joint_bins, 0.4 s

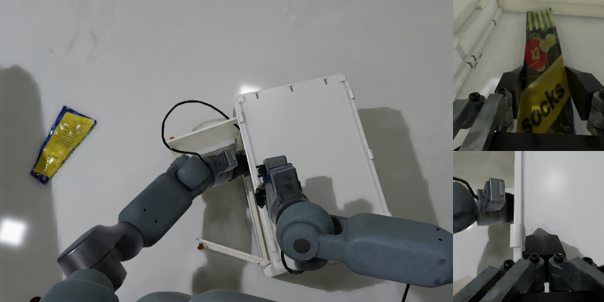R joints -1 54 -71 124 108 -18 68, 357 10 283, 43 24 -87, 49 -87 0, 0. L joints 48 -77 9 -43 -8 -18 28, 483 -32 34, 49 -74 -46, -83 -55 0, 40. Camera 109 40 1463, 23 6 -97, 24 -97 0

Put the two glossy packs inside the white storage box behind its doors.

128 128 128 128 128 128 128 0 128 128 128 128 128 129 128 139
